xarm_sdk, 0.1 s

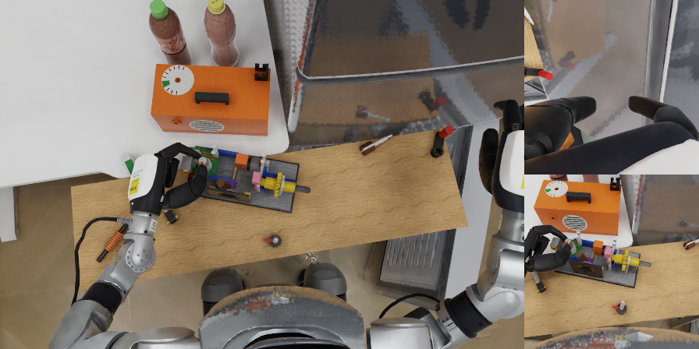R 318 -363 281, 80 -5 -60, 60 1 80, 36, tips -19 97 190, -19 147 197, -18 100 111, -38 101 108, -57 106 101. L 325 139 77, 40 -86 -33, 92 37 16, 14, tips 10 107 186, 12 136 192, 12 102 112, 31 108 109, 49 113 101. Camera 117 22 891, 21 -1 -98, -5 -100 0
right.set_servo_cartesian([318.0, -362.5, 281.5, 126.9, 2.2, 88.4])
right.set_gripper_position(297)
right.move_thumb(-18.6, 96.7, 189.7)
right.move_index(-19.3, 146.5, 197.3)
right.move_middle(-18.2, 100.4, 110.6)
right.move_ring(-37.6, 101.2, 107.5)
right.move_little(-56.7, 105.7, 101.2)
left.set_servo_cartesian([324.8, 139.0, 77.5, 154.1, 68.8, 87.4])
left.set_gripper_position(112)
left.move_thumb(9.7, 106.7, 186.3)
left.move_index(11.5, 136.1, 192.0)
left.move_middle(12.4, 102.3, 112.4)
left.move_ring(31.4, 108.0, 109.2)
left.move_little(49.5, 113.3, 101.3)

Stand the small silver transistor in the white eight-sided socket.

right.set_servo_cartesian([318.0, -362.3, 281.3, 126.9, 2.2, 88.5])
right.set_gripper_position(329)
right.move_thumb(-18.7, 96.8, 189.7)
right.move_index(-19.3, 145.8, 197.1)
right.move_middle(-18.3, 100.3, 110.8)
right.move_ring(-37.6, 101.3, 107.4)
right.move_little(-56.8, 105.6, 101.4)
left.set_servo_cartesian([326.7, 140.9, 77.5, 154.1, 68.8, 87.3])
left.set_gripper_position(237)
left.move_thumb(9.8, 103.7, 188.0)
left.move_index(11.6, 140.0, 193.8)
left.move_middle(12.3, 102.3, 112.3)
